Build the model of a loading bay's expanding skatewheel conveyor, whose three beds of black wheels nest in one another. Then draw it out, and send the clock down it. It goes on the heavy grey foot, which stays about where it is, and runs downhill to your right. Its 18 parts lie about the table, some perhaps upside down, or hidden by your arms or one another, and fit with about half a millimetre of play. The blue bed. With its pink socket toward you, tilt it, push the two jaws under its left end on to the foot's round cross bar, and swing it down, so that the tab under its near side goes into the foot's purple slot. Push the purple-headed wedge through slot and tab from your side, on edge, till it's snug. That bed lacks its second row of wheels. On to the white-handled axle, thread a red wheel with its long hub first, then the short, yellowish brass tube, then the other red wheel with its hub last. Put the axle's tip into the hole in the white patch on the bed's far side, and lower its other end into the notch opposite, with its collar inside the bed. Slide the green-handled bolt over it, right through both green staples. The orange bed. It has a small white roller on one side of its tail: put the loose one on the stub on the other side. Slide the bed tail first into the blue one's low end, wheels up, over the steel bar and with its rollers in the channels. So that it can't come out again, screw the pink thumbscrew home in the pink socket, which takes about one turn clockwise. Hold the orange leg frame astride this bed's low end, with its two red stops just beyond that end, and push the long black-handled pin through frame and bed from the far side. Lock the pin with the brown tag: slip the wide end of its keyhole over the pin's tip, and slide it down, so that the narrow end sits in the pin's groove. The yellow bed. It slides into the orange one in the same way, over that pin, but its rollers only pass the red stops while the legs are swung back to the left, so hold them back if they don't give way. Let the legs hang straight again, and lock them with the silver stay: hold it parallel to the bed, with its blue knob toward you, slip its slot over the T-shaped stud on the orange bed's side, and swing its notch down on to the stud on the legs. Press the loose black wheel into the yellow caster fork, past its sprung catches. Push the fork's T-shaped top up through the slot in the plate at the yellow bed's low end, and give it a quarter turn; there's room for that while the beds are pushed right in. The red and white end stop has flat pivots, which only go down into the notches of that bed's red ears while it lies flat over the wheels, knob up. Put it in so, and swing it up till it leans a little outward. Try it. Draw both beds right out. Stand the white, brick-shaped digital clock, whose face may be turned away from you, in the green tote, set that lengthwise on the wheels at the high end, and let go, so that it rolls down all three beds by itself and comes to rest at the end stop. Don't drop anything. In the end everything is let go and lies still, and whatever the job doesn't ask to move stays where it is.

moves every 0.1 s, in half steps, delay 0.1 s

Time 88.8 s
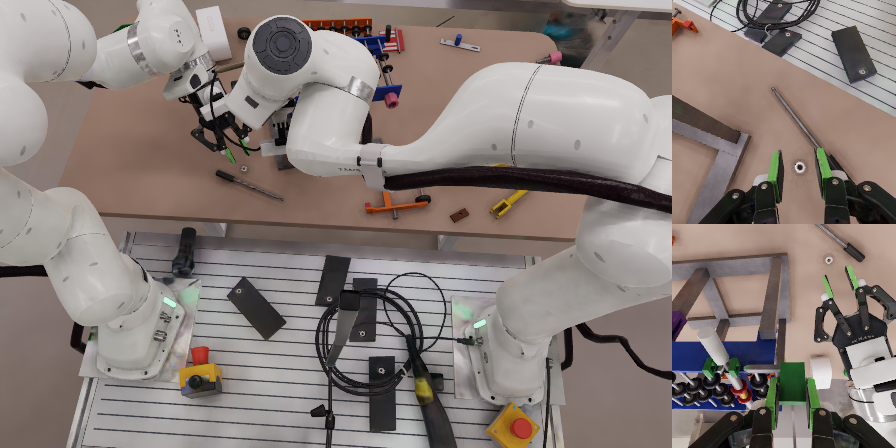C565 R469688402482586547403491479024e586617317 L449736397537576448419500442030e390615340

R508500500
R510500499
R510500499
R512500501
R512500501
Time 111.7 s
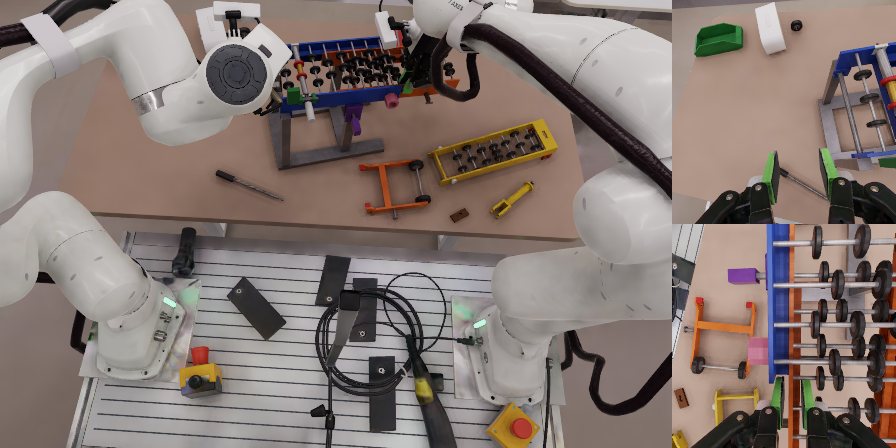C565 R536704422471595495478499598016e593616315 L453685404484581557596500527038e369624295

R524470505 L462528532506460466500
R551486511 L477518523505472476500
R567500514 L485512517501484486500
R563516512498500498500 L496504504500494492500
R546524507
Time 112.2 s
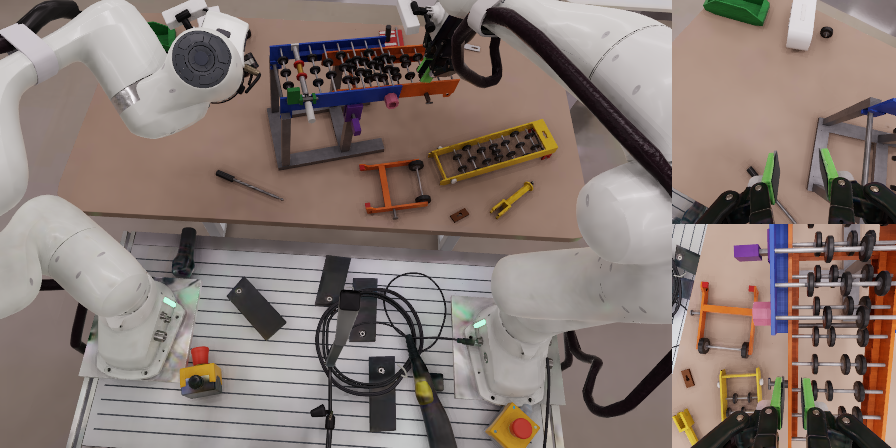C565 R547700425471595494479499598016e594616314 L447689409487582556586482548038e370626290

R518532503
R506538504
R498532502
R498520502
R498508502500500500484
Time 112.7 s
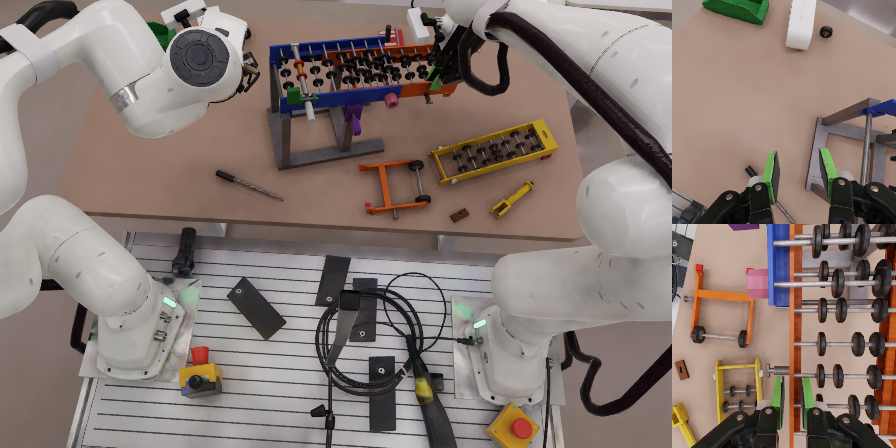C565 R551706425471596494479500598016e594616315 L447689409487582556586481548038e369626290

R498504502500500500484
R498504502500500500487
R498504500
R498504500
R498504500
R498504500
R498504500
R498504500
R498504500
R498504500
R498504500
R498504500
R498504500
R492504500
R488504499
R476502495
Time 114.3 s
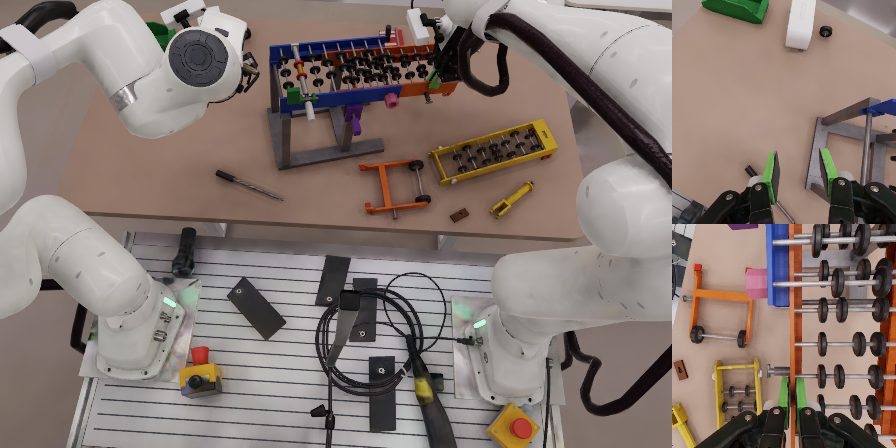C565 R551707425472596494479500598005e594616315 L447689409488582556586481548038e369626290

R466502494
R461502492
R465502492
R469502492
R467504492
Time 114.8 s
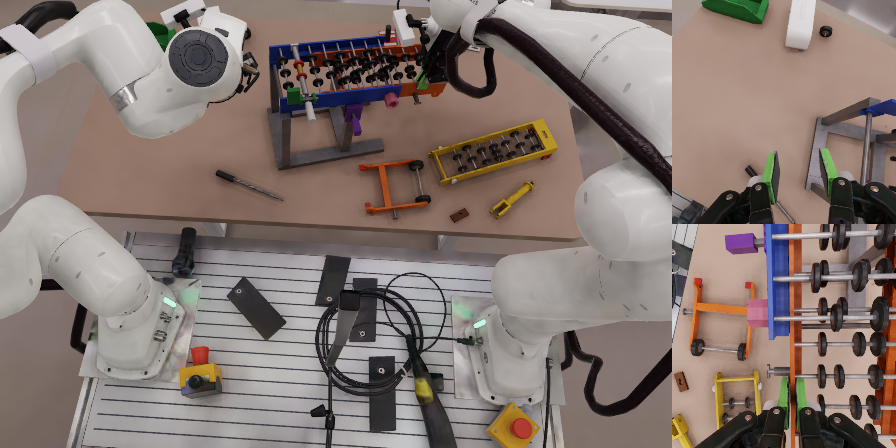C565 R543706424472596495479499598005e593616315 L447689409488582556586481548038e369626290

R472504494
R478504495
R488506497
R494506498
R496506498
